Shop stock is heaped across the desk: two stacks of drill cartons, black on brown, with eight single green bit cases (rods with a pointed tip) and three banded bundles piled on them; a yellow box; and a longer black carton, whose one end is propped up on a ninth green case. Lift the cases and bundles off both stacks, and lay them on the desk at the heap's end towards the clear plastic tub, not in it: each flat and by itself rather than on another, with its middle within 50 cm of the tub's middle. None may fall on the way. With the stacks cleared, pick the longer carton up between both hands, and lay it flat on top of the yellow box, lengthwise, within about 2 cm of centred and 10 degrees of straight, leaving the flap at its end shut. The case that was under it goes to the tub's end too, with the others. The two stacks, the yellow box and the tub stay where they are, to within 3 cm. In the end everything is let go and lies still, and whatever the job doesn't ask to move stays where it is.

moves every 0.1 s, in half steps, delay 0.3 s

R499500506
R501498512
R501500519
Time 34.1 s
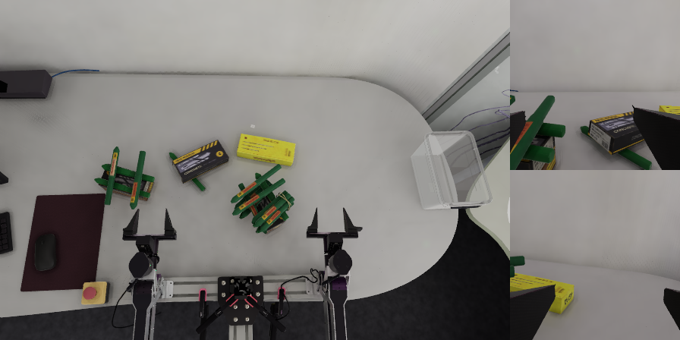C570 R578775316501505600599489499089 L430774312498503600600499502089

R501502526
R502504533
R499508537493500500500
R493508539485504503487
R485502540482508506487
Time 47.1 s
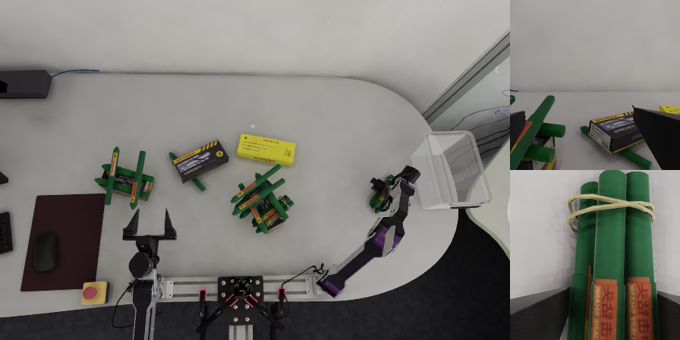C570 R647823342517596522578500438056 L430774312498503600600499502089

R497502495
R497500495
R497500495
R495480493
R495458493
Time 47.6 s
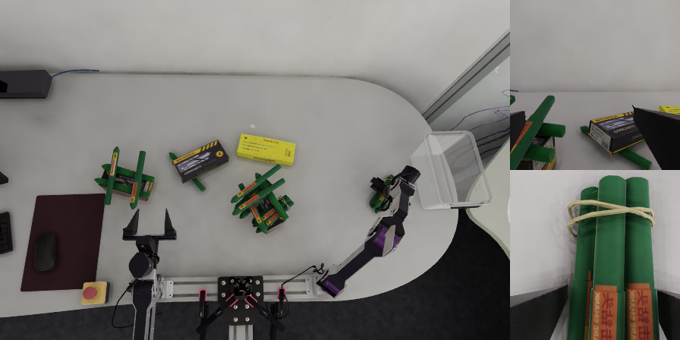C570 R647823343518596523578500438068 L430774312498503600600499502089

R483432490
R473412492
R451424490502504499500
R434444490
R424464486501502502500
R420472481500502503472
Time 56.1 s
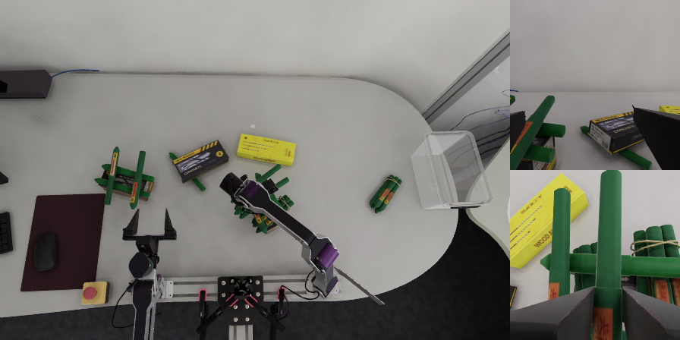C570 R522776326527590533558512420021 L430774312498503600600499502089

R497496500
R497496500
R497496500
R497496500
R498496501
R498496501
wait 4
R516500498
R531500495499498498490
R555504491499494498490
R571508489499494498490
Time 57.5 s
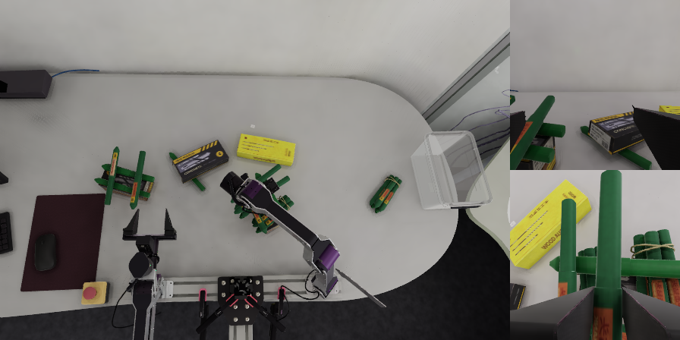C570 R522773326526590534558514420021 L430774312498503600600499502089

R580508488497496500490
R580510488496496498490
R578510489499494498490
R577512487499494498490
R578512486499496498490
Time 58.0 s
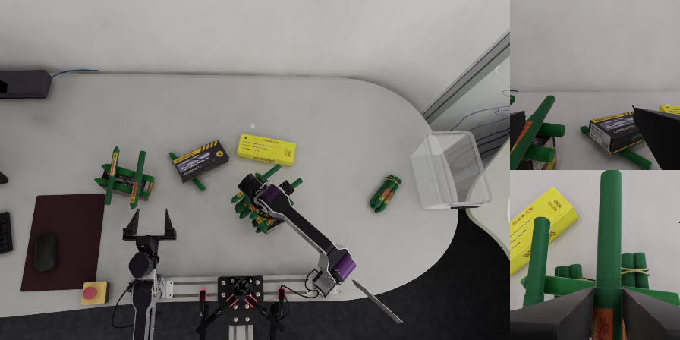C570 R537775324526591533563510423021 L430774312498503600600499502089

R578514486499496498490
R577514487499496498490
R577514487499496498490
R577514487499496498490
R577514487499496498490
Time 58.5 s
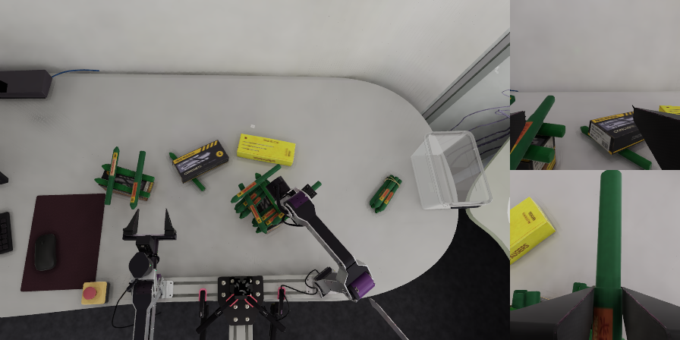C570 R554778321526591532568507427021 L430774312498503600600499502089

R577514487499496498490
R578514486500498500490
R577512487500498500490
R575520488499498498490
R574528490500498497490
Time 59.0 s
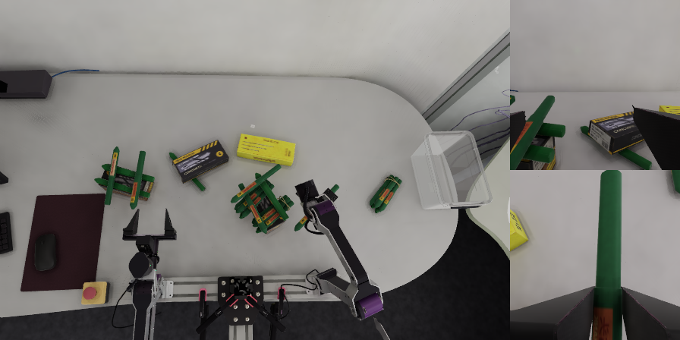C570 R572781318525591532573503432021 L430774312498503600600499502089

R571532489499498498490
R562544488
R555556491499500498490
R548562488
R541568488497500500490
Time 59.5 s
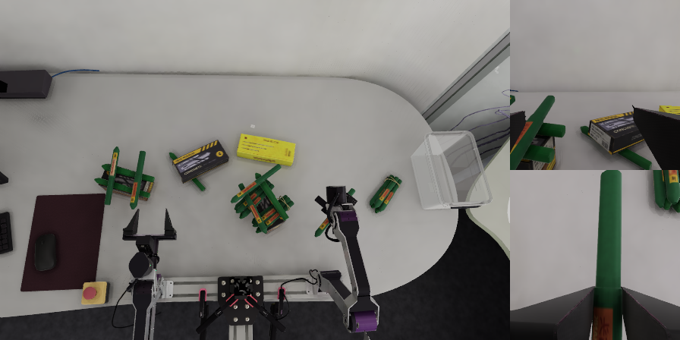C570 R588787316525591532577502436021 L430774312498503600600499502089

R533574491
R529576492497500500490
R520578491
R514572492
R510564493
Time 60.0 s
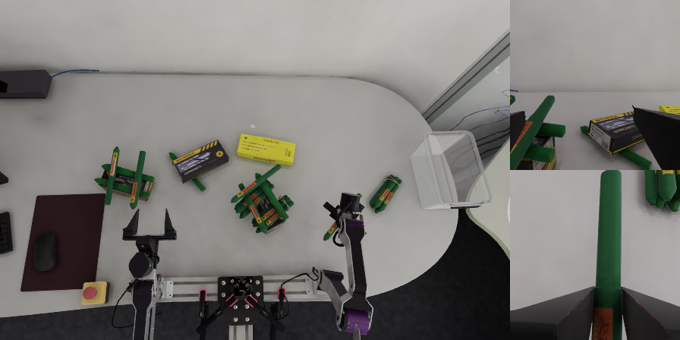C570 R597802314525591533578501437021 L430774312498503600600499502089

R508552494497498500490
R505536494
R503530493
R502526499
R502526499
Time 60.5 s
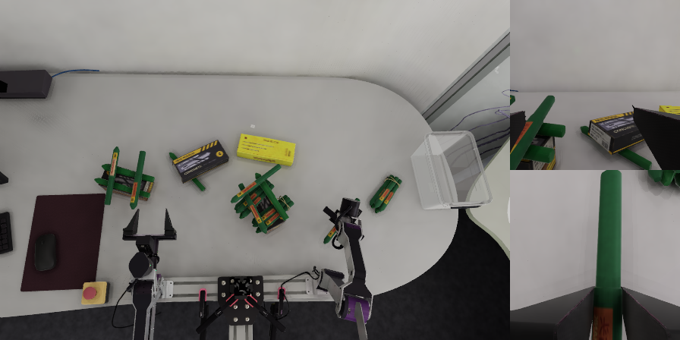C570 R599815313525591532578500437021 L430774312498503600600499502089

R500524497
R500522497
R500520497
R500520497
R500516497
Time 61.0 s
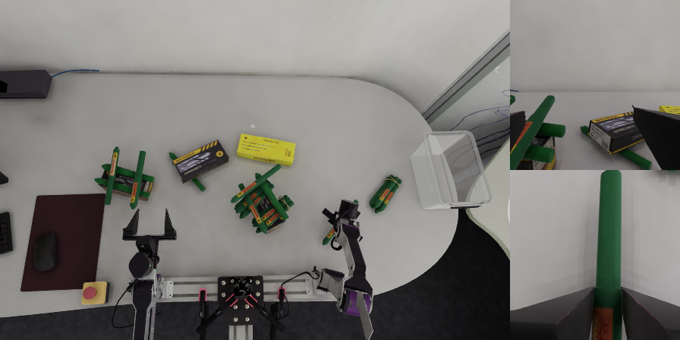C570 R599819313525591532578500437021 L430774312498503600600499502089

R502512499
R500506500
hold
hold
hold
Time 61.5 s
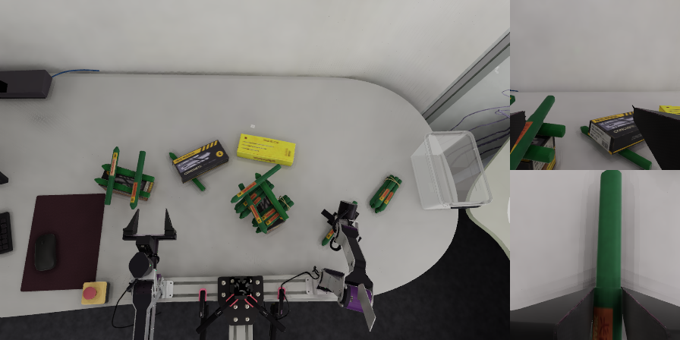C570 R599822313525591532578500437021 L430774312498503600600499502089

hold
R502502499500500500514
R502502499500500500513
R500502500500500500511
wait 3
R499490496
